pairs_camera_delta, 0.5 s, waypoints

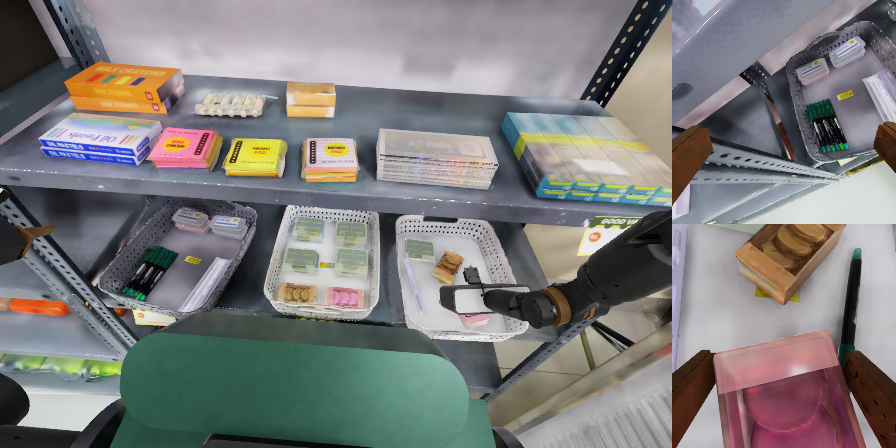R 285 156 739, 1 13 99, 100 -4 0, 56. L -462 -14 479, 4 -15 99, 80 59 6, 72. Camera 697, 4 -69 -72

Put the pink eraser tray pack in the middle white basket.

R: position x=+6 y=-27 z=-16 rotation rx=-0.6 ry=+3.0 rz=+2.4 grip=-12 | L: position x=+2 y=-1 z=-1 rotation rx=+0.1 ry=+0.1 rz=+0.0
